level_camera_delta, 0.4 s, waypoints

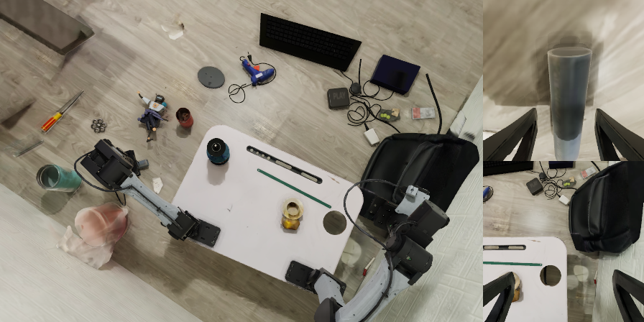R 404 1029 12, 19 88 44, 91 1 -41, 97. L -442 1567 184, 1 100 -1, -32 1 95, 60. Camera 1595, 0 99 13, 100 0 0

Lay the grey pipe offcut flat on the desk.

R500500500500500500501 L501506501500501500499
